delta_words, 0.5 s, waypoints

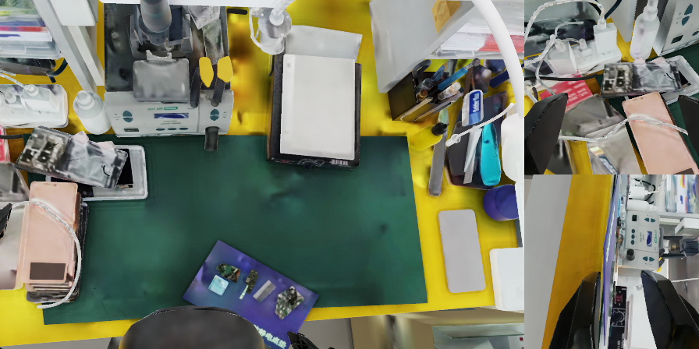R 177 831 -113, -73 9 68, -8 -100 5, 27. L -270 662 84, 28 56 78, 94 1 -34, 82. Camera 846, 15 97 18, 99 -15 0

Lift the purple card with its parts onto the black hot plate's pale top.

R right 2 down 1 near 7 tipnear 2 cw 1 close 26 L right 0 tipaway 0
